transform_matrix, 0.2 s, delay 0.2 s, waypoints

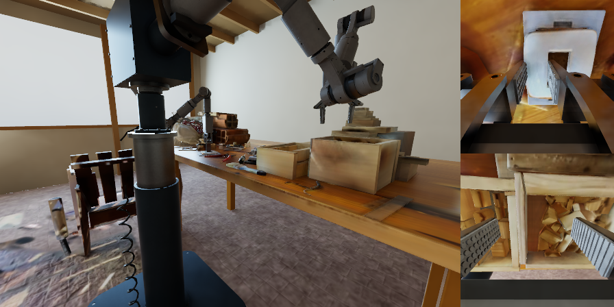R 456 -421 186, 0 -3 -100, -1 -100 3, 81. L 346 225 22, -1 0 -100, -40 -92 0, 25. Camera -275 -659 200, 66 73 -18, 74 -67 0
right matrix: 1.000 -0.013 -0.003 0.456 -0.013 -0.999 -0.032 -0.421 -0.003 0.032 -0.999 0.186; gripper: 0.081
left matrix: 0.918 -0.395 -0.007 0.346 -0.395 -0.919 0.002 0.225 -0.008 0.001 -1.000 0.022; gripper: 0.025

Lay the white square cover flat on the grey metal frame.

right matrix: 1.000 -0.011 -0.002 0.454 -0.011 -0.999 -0.033 -0.419 -0.002 0.033 -0.999 0.184
left matrix: 0.918 -0.397 -0.007 0.346 -0.397 -0.918 0.004 0.225 -0.008 -0.001 -1.000 0.022; gripper: 0.039
